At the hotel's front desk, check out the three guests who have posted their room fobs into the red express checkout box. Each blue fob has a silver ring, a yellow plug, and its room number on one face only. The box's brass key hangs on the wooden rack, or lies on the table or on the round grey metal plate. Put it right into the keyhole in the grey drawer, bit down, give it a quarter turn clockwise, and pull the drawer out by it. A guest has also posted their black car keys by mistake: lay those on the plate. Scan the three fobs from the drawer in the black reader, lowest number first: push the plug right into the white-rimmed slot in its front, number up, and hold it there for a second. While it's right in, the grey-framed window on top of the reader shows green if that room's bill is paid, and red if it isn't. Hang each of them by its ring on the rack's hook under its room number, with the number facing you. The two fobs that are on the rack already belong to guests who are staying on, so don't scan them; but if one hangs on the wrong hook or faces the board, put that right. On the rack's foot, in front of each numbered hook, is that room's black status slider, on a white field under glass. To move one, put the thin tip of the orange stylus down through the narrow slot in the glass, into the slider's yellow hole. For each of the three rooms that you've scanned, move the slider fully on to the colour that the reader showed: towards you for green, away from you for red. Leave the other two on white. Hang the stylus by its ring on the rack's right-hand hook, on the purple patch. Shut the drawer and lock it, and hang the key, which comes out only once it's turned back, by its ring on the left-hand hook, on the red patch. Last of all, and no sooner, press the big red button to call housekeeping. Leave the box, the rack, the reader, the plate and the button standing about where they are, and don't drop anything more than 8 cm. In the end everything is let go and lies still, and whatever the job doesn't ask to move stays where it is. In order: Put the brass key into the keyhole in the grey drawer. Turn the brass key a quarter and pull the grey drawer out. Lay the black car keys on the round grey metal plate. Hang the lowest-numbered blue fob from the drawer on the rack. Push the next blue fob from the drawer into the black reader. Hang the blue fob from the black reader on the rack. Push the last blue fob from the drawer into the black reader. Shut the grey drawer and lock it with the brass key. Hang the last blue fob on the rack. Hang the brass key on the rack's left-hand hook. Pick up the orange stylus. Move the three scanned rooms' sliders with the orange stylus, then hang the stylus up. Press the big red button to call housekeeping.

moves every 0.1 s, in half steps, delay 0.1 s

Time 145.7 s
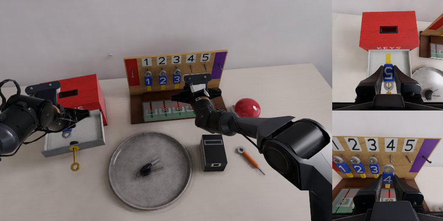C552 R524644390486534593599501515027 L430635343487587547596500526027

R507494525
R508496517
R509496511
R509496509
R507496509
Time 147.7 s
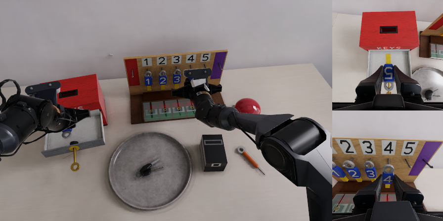C552 R525644394488535593599500513027 L430635343487587547596500526027

R501496508
R501498510
R501500510
R501500510
R499500510
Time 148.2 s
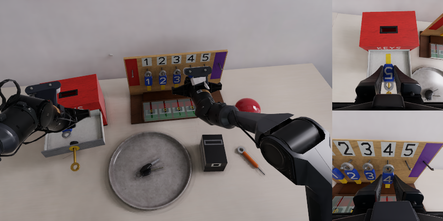C552 R525644396488535593599500513027 L430635343487587547596500526027

R499500514
R498500516
R501500514
R501504512
R499506512
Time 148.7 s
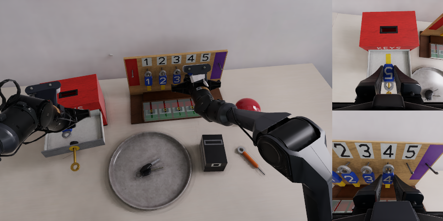C552 R525644399488535593599500513027 L430635343487587547596500526027

R499510510
R499512506
R502508504
R500504502
hold
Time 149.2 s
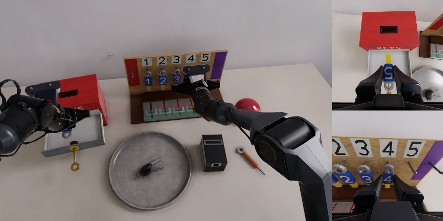C552 R525646400488535593599500513027 L430635343487587547596500526027

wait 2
R500498500502500502518 L515498506500504502490
R500498500502500500518 L529498509502508502490
R500498500502500500514 L572494520504516502490
R502500498 L608492527504522502490
R504496484 L644492529506530503490
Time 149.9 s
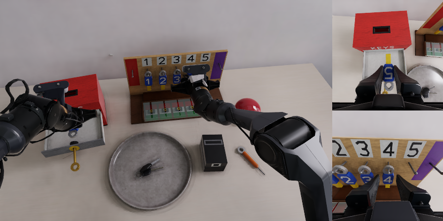C552 R525645400487534593599500514044 L440634345491586550598500519027

R507492471 L662494525506532503490
R507474450500500502500 L672496512506532503490
R508448439502498504500 L673498502506532503490
R512410439505492509500 L672498488506532503490
R520384444505486513500 L671500480506532503490
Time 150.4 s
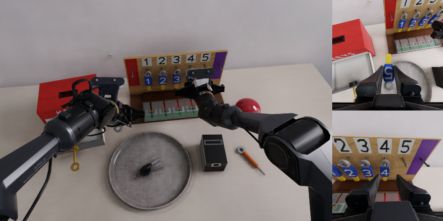C552 R528641391487536593599501513044 L477633347504584554600500493027

R530366443504482517500 L668500467506530501490
R542360440500480516500 L665500457506530501490
R556368427499482512500 L661500444506528501490
R561378414497484508500 L659500436506528501490
R567398400494488503500 L652508427506528499490
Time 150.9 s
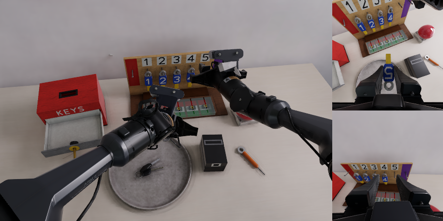C552 R537612379473531591596511525044 L513632336517581555596500470027

R572412393492490501500 L647516421504526498490
R569436395490492499500 L637544420498520502490
R565452400490494495500 L631566421494516503490
R544474424493496493500 L617592420489512507490
R530488447494498495500 L605606418487510509490
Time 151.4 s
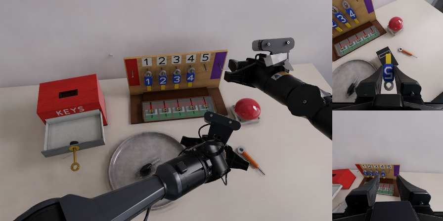C552 R552596360469534589595512529044 L542642319526583550589499455027

R515500471 L584606426489506509490
R508504485 L569602435489504507490
R501502490 L543590458493502505490
R499500492 L522580480
R499500492 L511560495
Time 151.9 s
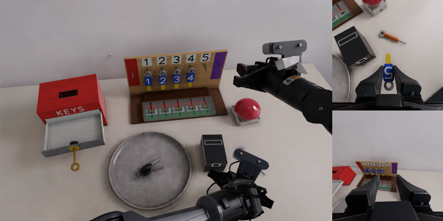C552 R554596357469536588595511528044 L555663305523588542587501451027

R499500492 L510544503
R499500494 L508530503
L506524503
L504516502
L504510500
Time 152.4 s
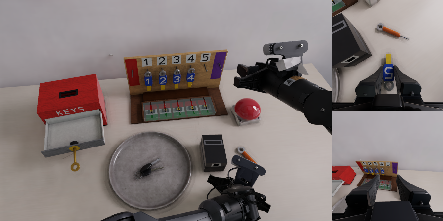C552 R554596356469536588595512529044 L556668306523587543588500452027

L504508500
L502508500
L502508500
L502508500
L502506500
hold
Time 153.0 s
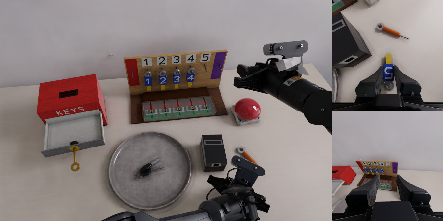C552 R554596356469536588595512529044 L556669306523587543588501452027

hold
hold
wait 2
L500500500500500500518
L500500500500500500518
L500500500500500500514
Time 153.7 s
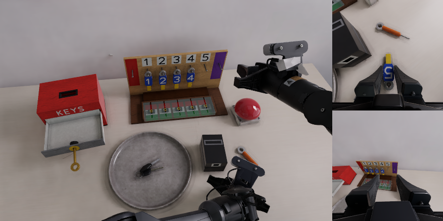C552 R554596356469536588595512529044 L556669306523587544587501452043

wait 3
L500498500
hold
L500480500
L500464500
L492442501494502495500
L486420501491506489500
R492510495499496494500 L459416510487508470500
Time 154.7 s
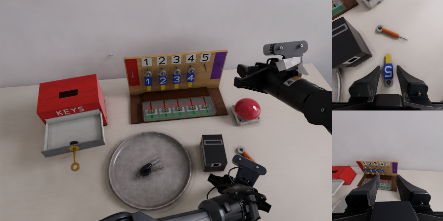C552 R554596356469536588595512529044 L556663305526587542586498450044

R485520490495492489500 L433424523484508456500
R461552474491478475500 L407430547493498447500
R440582458486466460500 L393426565506488444500
R426612438482450442500 L378428574519476454500
R422628423479442431500 L367430579528466463500
